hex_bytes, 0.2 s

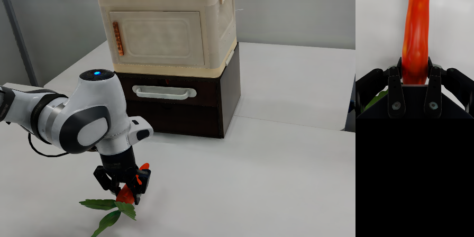R -206 693 716, 0 100 0, 97 0 -25, 43. Camera 751, -7 55 83, 99 12 0

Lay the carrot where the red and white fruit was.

80477F7FC815801622F70
